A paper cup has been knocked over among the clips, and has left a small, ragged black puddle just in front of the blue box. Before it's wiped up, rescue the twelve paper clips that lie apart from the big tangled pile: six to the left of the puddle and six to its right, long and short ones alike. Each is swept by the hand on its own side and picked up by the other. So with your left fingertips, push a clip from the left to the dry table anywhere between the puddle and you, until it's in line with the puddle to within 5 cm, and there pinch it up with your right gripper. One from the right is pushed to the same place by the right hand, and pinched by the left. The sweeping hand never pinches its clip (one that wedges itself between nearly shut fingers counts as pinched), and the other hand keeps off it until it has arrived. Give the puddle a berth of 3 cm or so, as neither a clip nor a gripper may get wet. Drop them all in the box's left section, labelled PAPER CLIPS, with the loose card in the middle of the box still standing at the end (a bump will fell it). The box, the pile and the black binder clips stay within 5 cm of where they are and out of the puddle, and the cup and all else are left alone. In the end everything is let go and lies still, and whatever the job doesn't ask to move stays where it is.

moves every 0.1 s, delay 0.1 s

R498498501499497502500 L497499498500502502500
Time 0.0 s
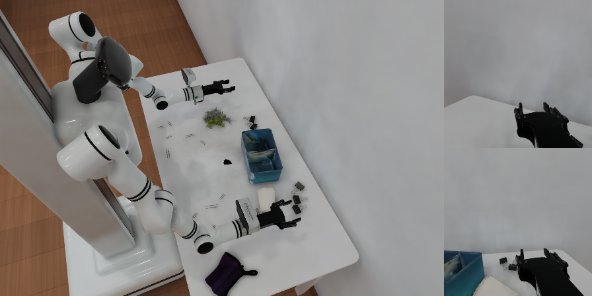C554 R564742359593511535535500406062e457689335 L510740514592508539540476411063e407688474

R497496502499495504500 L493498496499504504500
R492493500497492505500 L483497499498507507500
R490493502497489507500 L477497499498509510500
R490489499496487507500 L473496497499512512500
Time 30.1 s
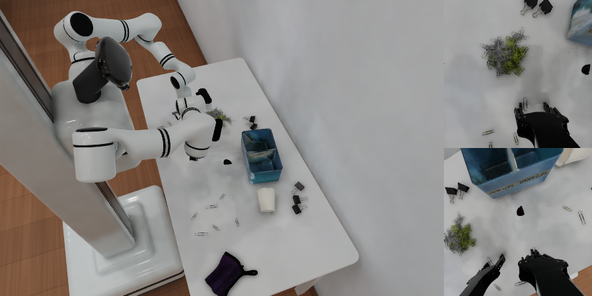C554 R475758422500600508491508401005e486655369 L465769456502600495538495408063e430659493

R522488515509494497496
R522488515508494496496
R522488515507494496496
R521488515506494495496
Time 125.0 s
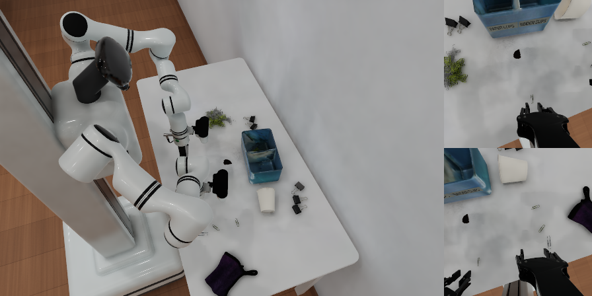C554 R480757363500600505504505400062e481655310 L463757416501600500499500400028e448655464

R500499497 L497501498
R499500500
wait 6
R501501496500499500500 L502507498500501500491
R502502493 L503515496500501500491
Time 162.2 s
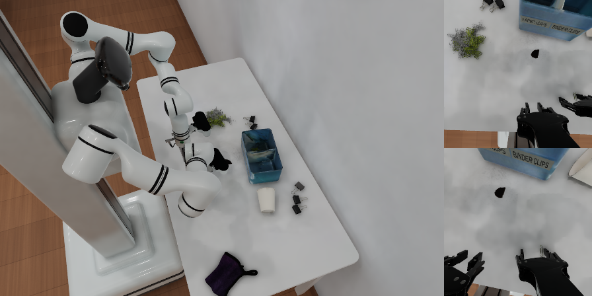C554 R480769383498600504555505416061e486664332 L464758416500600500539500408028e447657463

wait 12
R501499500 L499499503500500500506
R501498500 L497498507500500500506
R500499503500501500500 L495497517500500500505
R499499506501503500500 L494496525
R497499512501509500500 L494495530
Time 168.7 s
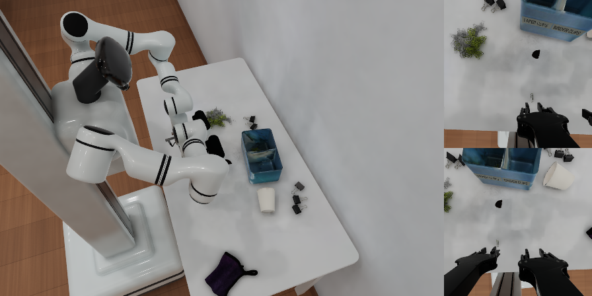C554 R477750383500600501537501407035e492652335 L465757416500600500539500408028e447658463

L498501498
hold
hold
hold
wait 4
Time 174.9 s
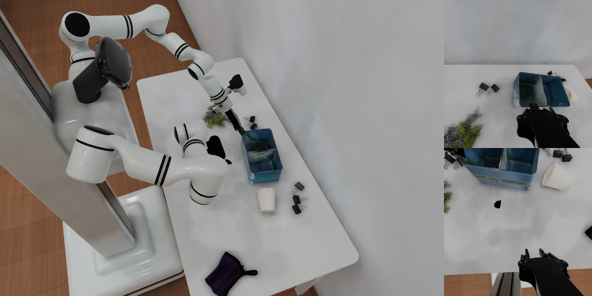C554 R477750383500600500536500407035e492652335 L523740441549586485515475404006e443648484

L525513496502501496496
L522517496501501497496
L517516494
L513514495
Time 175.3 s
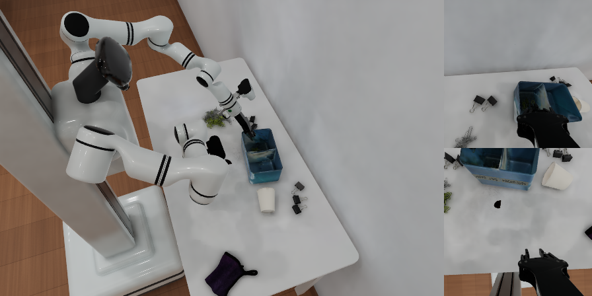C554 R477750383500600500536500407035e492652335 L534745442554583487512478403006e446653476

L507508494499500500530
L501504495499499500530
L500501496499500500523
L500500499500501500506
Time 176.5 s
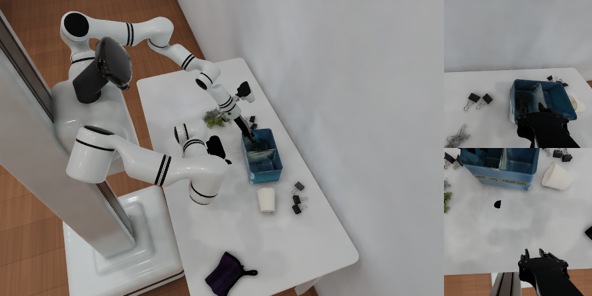C554 R477750383500600500536500407035e492652335 L530743438554583485512475404034e445652477

L482482498
L482484495
L483485493
L484484490
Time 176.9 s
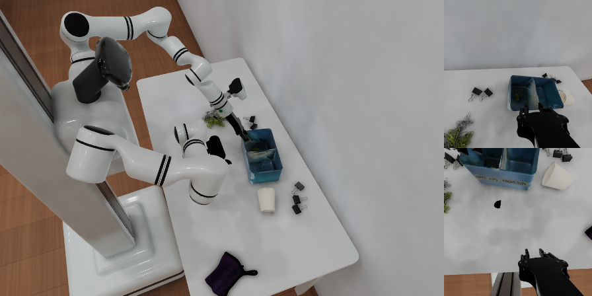C554 R477750383500600500536500407035e492652335 L523737435554583486512476404034e444648482

L484484488
L489488491
L494494495
L497496498
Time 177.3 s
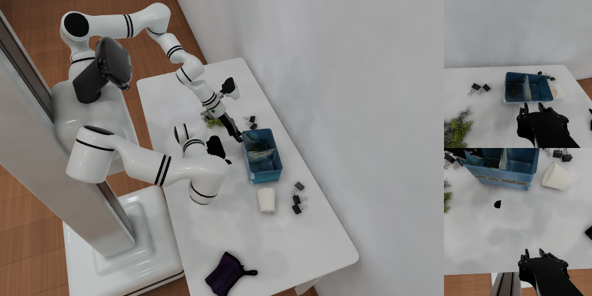C554 R477750383500600500536500407035e492652335 L518733430554583486512476404034e444645483

L497496496
L497495496
L496495496
L498497498
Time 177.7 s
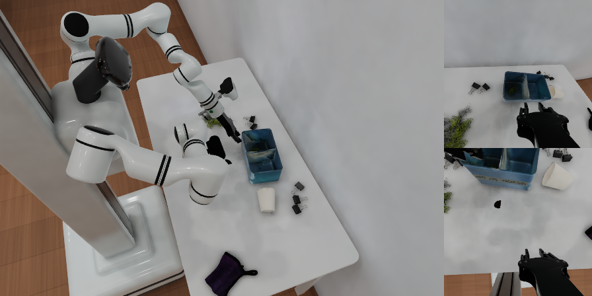C554 R477750383500600500536500407035e492652335 L516731428554583486512476404034e445645483

hold
L501499502
L501499502
L501499502
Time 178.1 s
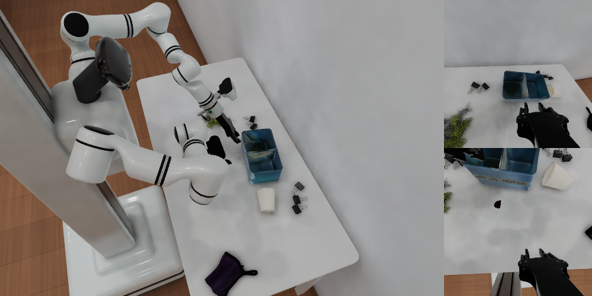C554 R477750383500600500536500407035e492652335 L516731428554583486512476404034e445645483

hold
hold
hold
hold
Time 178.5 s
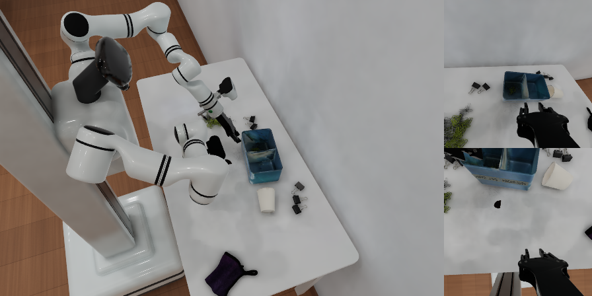C554 R477750383500600500536500407035e492652335 L516731428554583486512477404034e445645483

hold
hold
hold
hold
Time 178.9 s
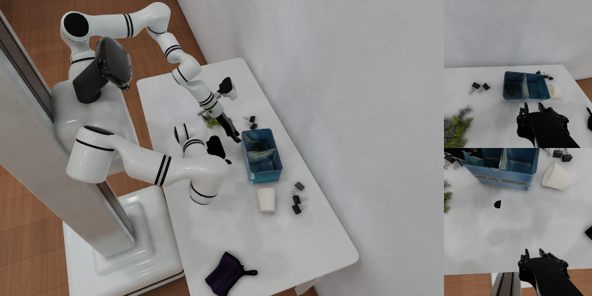C554 R477750383500600500536500407035e492652335 L516731428554583486512477403034e445645483

hold
hold
hold
hold
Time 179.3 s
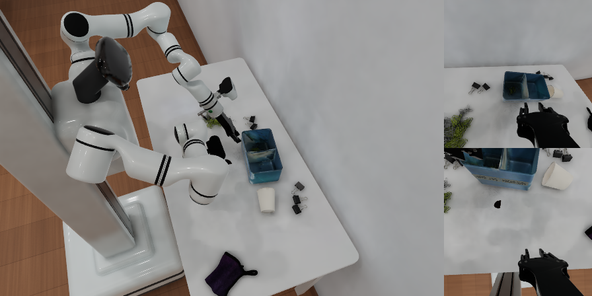C554 R477750383500600500536500407035e492652335 L516731428554583486512477403034e445645483

done
